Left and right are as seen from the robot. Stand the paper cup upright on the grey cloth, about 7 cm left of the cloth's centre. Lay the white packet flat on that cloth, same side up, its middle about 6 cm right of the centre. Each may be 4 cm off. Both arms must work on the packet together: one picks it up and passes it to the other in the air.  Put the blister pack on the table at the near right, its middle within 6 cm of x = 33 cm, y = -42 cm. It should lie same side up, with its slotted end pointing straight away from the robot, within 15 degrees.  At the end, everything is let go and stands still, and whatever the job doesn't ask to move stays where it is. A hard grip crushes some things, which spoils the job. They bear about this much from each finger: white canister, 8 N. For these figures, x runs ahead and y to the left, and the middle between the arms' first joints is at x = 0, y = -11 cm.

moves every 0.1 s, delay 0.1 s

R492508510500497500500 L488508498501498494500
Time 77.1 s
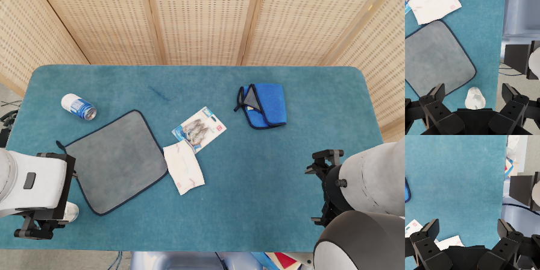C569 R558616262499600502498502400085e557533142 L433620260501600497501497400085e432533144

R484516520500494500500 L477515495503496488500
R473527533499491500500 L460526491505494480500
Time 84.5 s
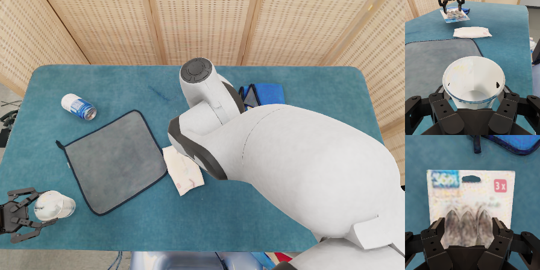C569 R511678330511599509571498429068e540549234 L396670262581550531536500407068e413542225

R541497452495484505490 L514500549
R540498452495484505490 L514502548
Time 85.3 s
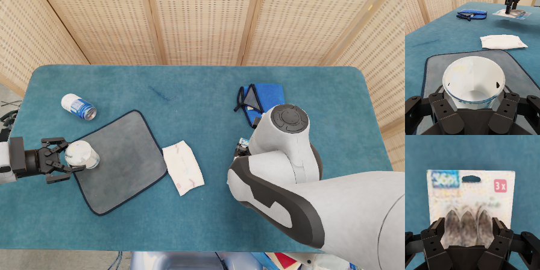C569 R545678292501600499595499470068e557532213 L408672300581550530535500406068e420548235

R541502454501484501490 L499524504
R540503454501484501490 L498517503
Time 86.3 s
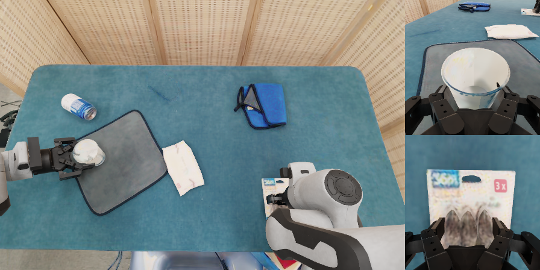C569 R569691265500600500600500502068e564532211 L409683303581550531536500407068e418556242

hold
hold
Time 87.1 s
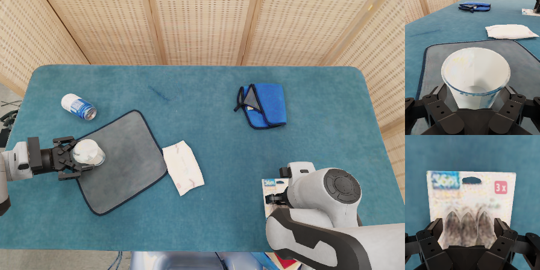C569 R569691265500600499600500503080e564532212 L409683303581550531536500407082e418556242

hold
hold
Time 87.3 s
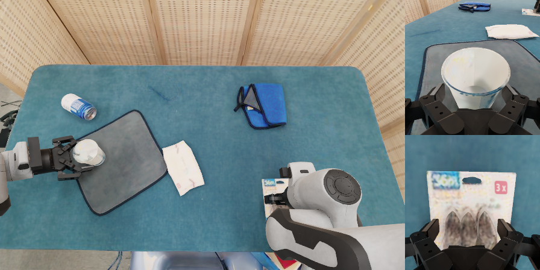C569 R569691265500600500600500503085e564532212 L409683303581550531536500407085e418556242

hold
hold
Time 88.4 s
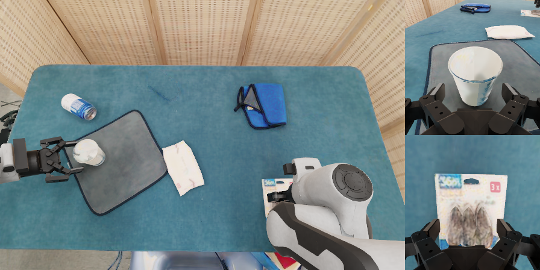C569 R569681266500600500600500502082e560528199 L401678300580550532537500407085e415554239

R467468524500500523500 L482456493490488504500
R455477536499499531493 L510452499484480507500
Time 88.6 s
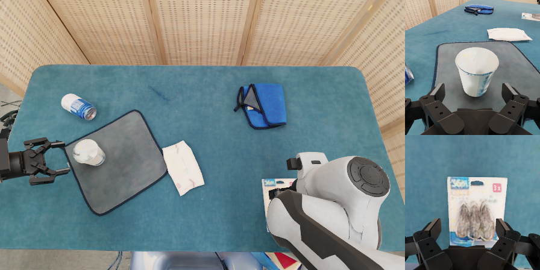C569 R564673268491600500600509502078e558526192 L394671298578553534542496410085e415549234

R456480540499500531500 L529459503480475509500
R458485538499500529494 L551481507480474510500
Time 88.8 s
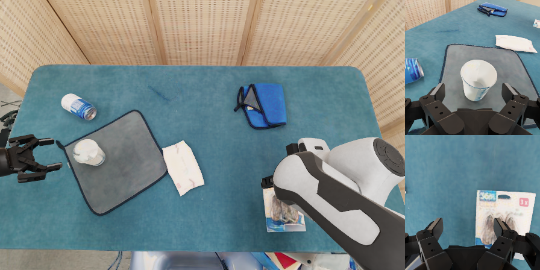C569 R554667276469595499595531502074e558526194 L396661298569561539557488419085e420538222

R456486538500500528500 L559494510481476509500
R456483538500500529494 L559504510482477508500
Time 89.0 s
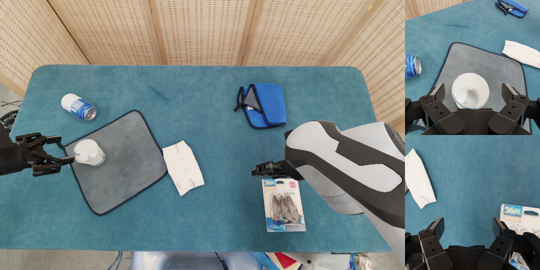C569 R545664284449586498586551502070e560528201 L407657300557571542572481433085e425531208

R457483538499500529500 L557503513483477508500
R459484538499500529493 L555502511484478507500
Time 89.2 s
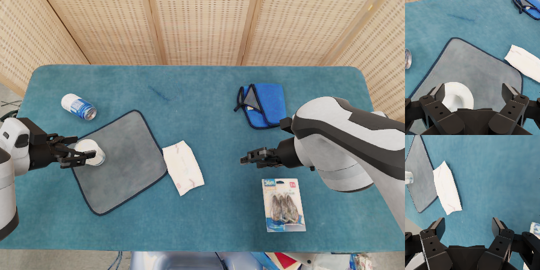C569 R535659291432574498573568502067e562531208 L419658303546579541583478449085e428528202

R478492523500500516500 L533502506490487505500
R476492523500501516500 L526502505491489504500
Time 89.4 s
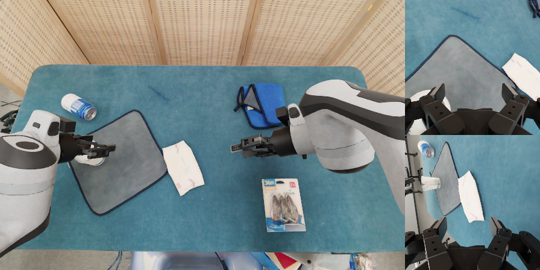C569 R527656298420560498560580501063e564534216 L431658305536585538591478464085e431528201

R485493512500501510500 L516501503492490502500
R493498509500500506500 L531505506490489505500
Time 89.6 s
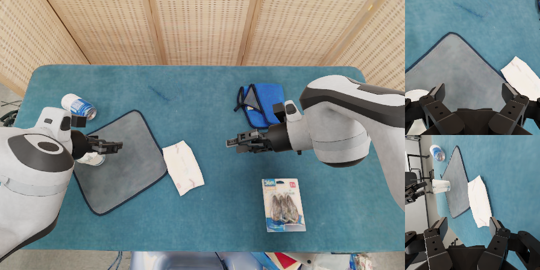C569 R523654302414552498552586501062e564536219 L434658306532588536593477473085e433528201

R505505499 L529508505492489504500
R502500497 L528510506490489505500
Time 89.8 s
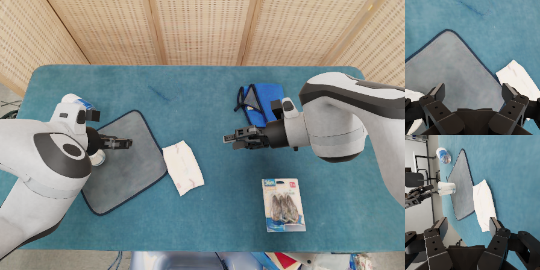C569 R522654303413549498549587501062e565537221 L441659307527591533596478482085e435528202

R502501499 L524507506491489504500
R502503499 L529509507489487505500
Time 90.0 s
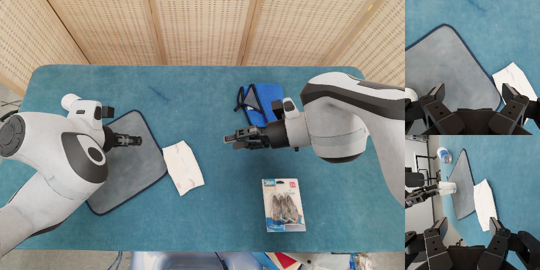C569 R522654303413549498549587501062e565537221 L446660308522593529598480491085e438529204

R501502500 L527511505491489504500
L532515507489487505500
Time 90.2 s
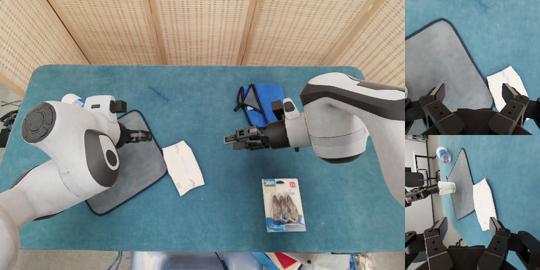C569 R522654303413550498550587501062e565537221 L453662309517596524598483501085e441530207

L522510506492489504500
L534515508488485507500
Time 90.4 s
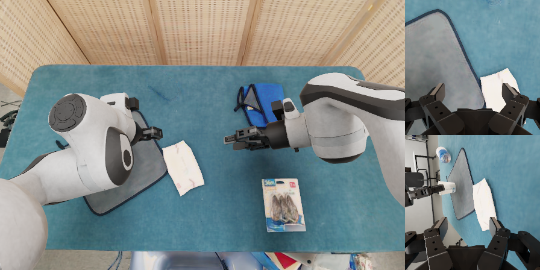C569 R522654303413550498550587501062e565537221 L459665310512597519598485511085e445532210

L542520508484478507500
L542532509484482508500
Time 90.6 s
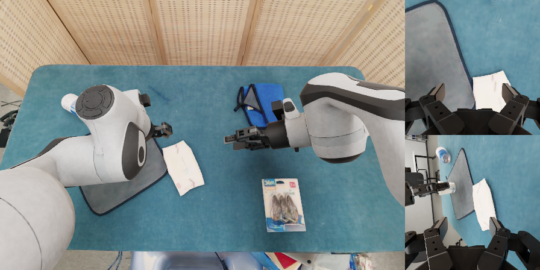C569 R522654303413550498550587501062e565537221 L466668311507599512596490525085e451535213

L533536512490489506500
L508540504496494502500
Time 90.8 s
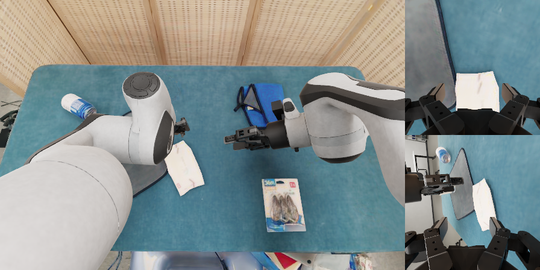C569 R522654303413550498550587501062e565537221 L476675313501600502593498536085e460541219

L500539501
L500522501
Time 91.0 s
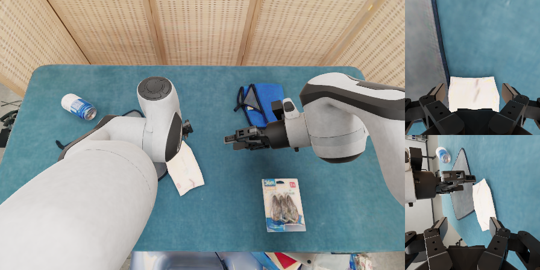C569 R522654303413550498550587501062e565537221 L477683313500600500592500539085e465546224

L501509501
L501496502
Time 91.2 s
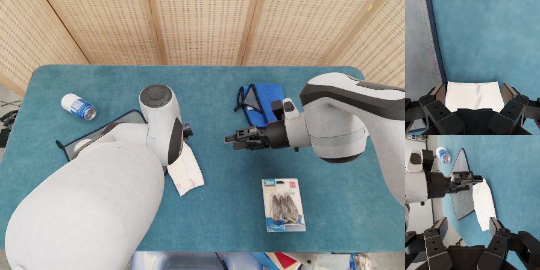C569 R522654303413550498550587501062e565537221 L477688313500600500592500539085e466548226

L499497500
L498501499
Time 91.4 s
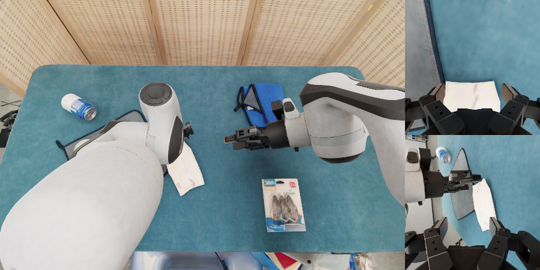C569 R522654303413550498550587501062e565537221 L477686314500600501592499539085e466548226

L499502499
hold
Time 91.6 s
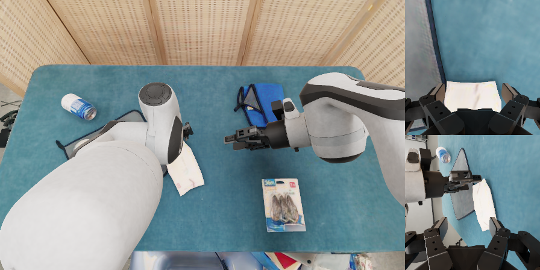C569 R522654303413550498550587501062e565537221 L477687313500600500592500539085e466548226

hold
hold
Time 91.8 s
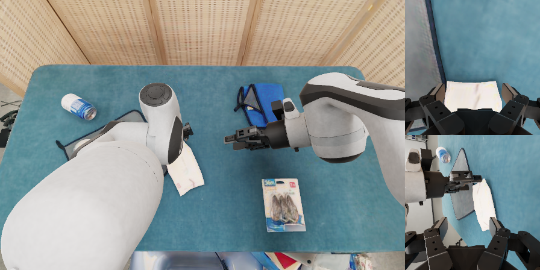C569 R522654303413550498550587501062e565537221 L477687313500600500592500539085e466548226

hold
hold
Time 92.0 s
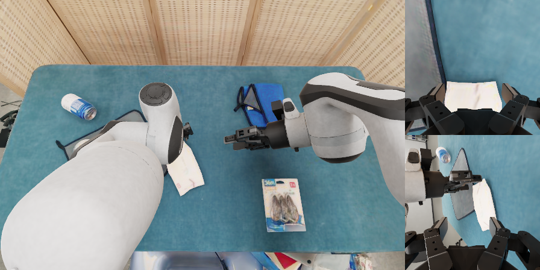C569 R522654303413550498550587501062e565537221 L477687313500600500592500539085e466548226

hold
L499503501
L498505501
L498506501
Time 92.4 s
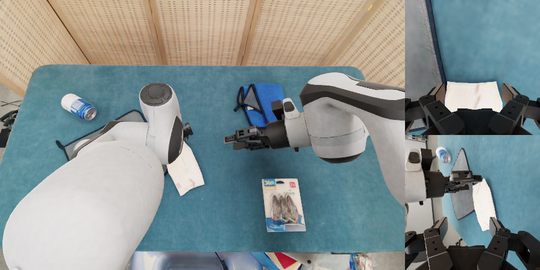C569 R522654303413550498550587501062e565537221 L477687313500600500592500539085e466548226

L500506501
L501507501
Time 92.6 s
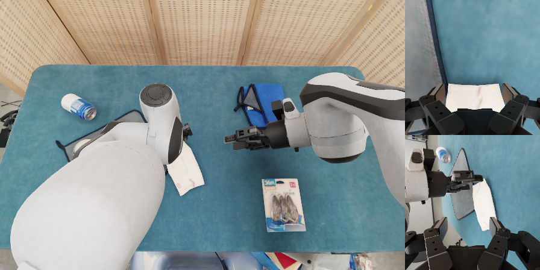C569 R522654303413550498550587501062e565537221 L476689313499600500592501539085e467549227

L502507501
L501507501
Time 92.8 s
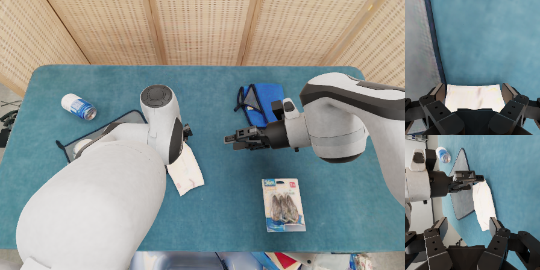C569 R522654303413550498550587501062e565537221 L476690313499600500592501539085e467550227

L501507501
L501506501
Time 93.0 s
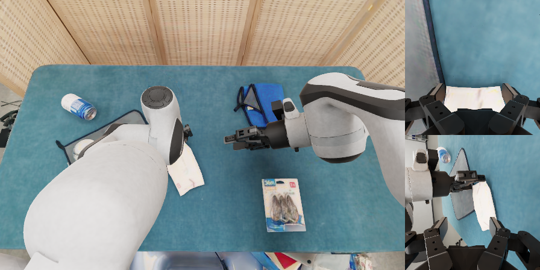C569 R522654303413550498550587501062e565537221 L476691313499600500592501539085e467551228

L501506501
L501506500
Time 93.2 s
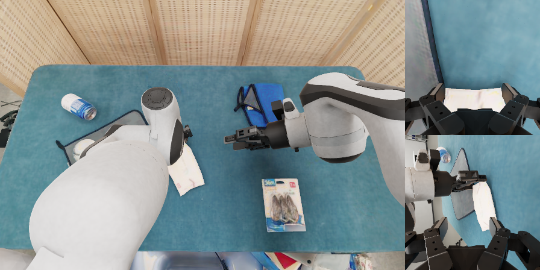C569 R522654303413550498550587501062e565537221 L476692314499600500592501539085e467551228

L501506500
L501505500
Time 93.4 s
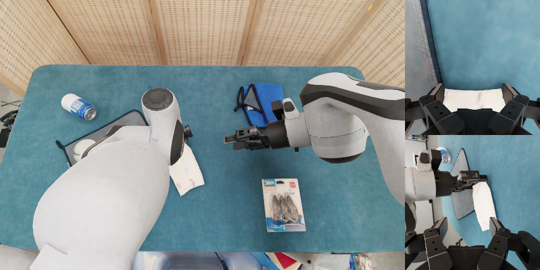C569 R522654303413550498550587501062e565537221 L476693314499600500592501539085e468552229

L501504500
L501504500
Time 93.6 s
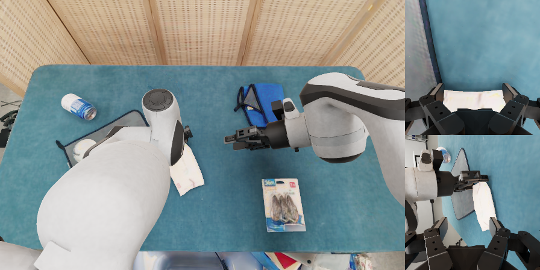C569 R522654303413550498550587501062e565537221 L476694314499600500592501539085e468552229

L501505500
L501506500
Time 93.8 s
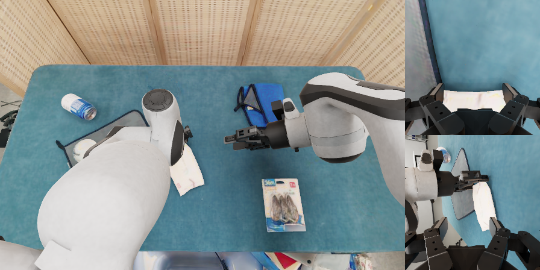C569 R522654303413550498550587501062e565537221 L476694314499600500592501539085e468552229

L500500500
L500500500
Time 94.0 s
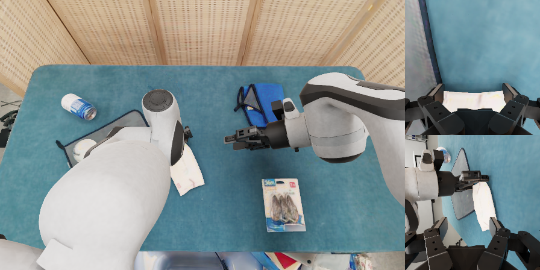C569 R522654303413550498550587501062e565537221 L476694314499600500592501539085e468552229

hold
hold
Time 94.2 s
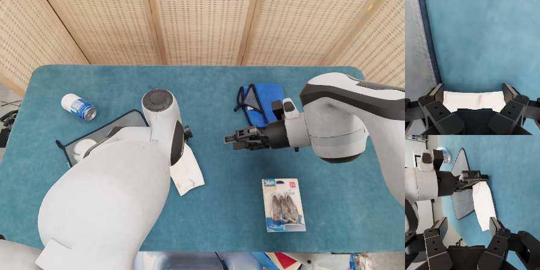C569 R522654303413550498550587501062e565537221 L476694314499600500592501539085e468552229

hold
hold
L500501499500500500470
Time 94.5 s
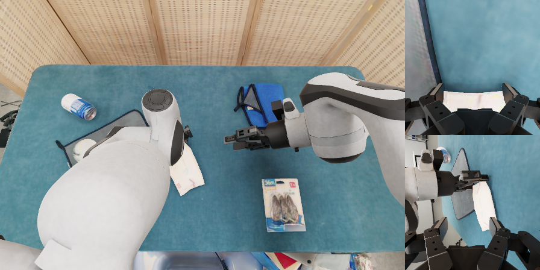C569 R522654303413550498550587501062e565537221 L476694314500600500592500539085e468552229

L501500499500499500470
L501500499500499500473
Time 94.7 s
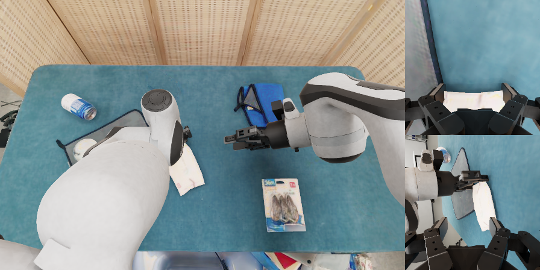C569 R522654303413550498550587501062e565537221 L476694314500600500592500539078e467552229

L502502498499500500481
L502497499499500500481
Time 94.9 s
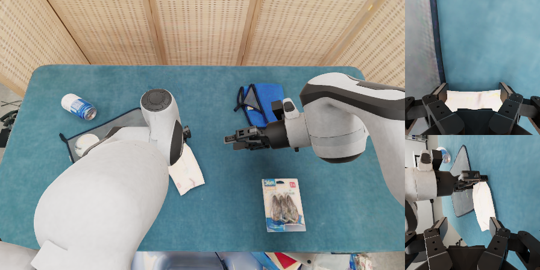C569 R522654303413550498550587501062e565537221 L476694314500600500592500540074e467552229

L502491499499500500481
L499482500
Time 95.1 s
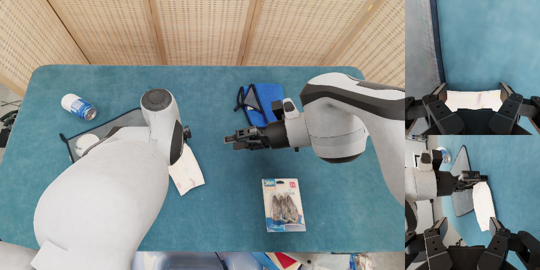C569 R522654303413550498550587501062e565537221 L476693314500600500592500540074e467552229

L496474501
L492470503
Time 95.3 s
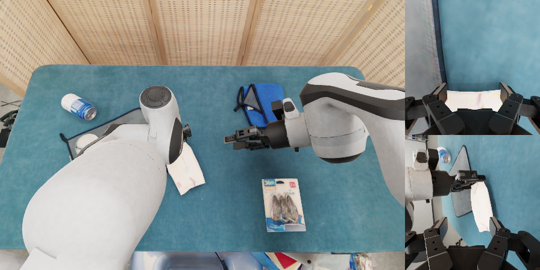C569 R522654303413550498550587501062e565537221 L476690314500600499592500539074e466550228

L489469504
L493481503
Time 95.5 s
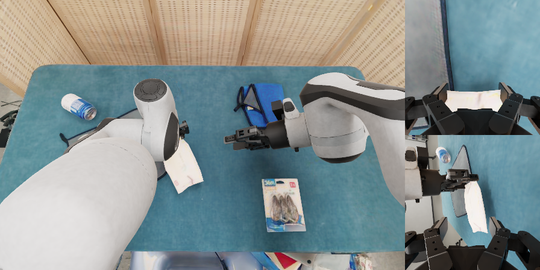C569 R522654303413550498550587501062e565537221 L474684315500600499592500539074e464547225

L498493500
L502502498
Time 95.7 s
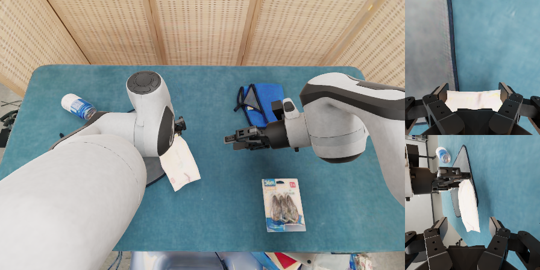C569 R522654303413550498550587501062e565537221 L472680315500600499592500540074e463545224

hold
L501498501
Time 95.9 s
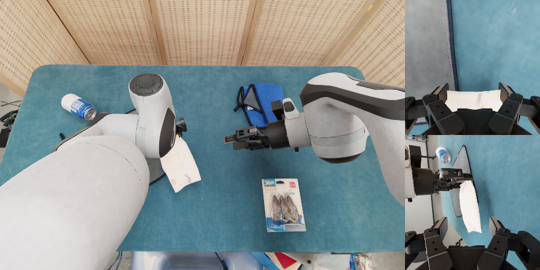C569 R522654303413550498550587501062e565537221 L473681315500600499592501539074e463545224

L500498501
hold
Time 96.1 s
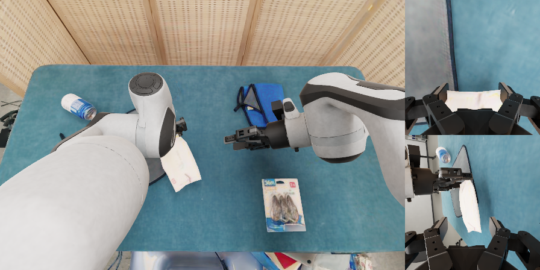C569 R522654303413550498550587501062e565537221 L473681315500600499592500540074e463545224

hold
L499495503501503496490
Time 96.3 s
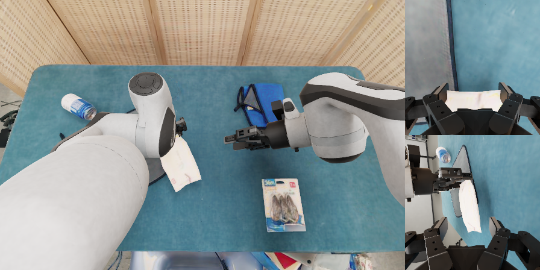C569 R522654303413550498550587501062e565537221 L473681315500600499592500540074e463545224

L497490505503507491490
R486498499 L494483508504511483490
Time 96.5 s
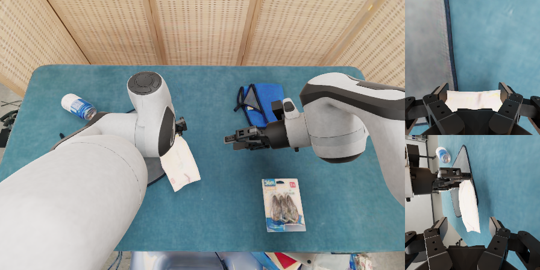C569 R522654303413550498550587501062e565537221 L473679316503600500593497536074e461544224

R471496499 L492482508504513480490
R451494499 L494482511504514479490
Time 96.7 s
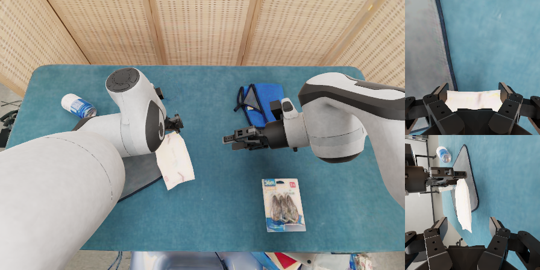C569 R519654303413549497549587501062e564537221 L471675318515599502595485528074e455542224

R444493499 L495484513504515480490
R442494499 L495485516504515479490
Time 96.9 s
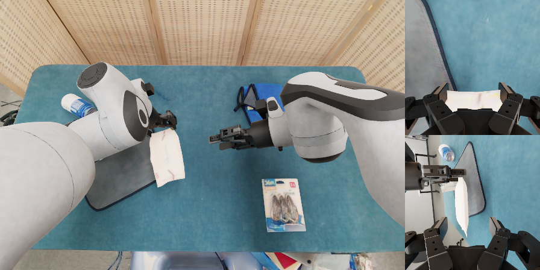C569 R508653303413550497550587501062e561536221 L469672320530596503594471517074e449541225

R444496499 L491486517504514479490
R453503500 L494493511503508488490
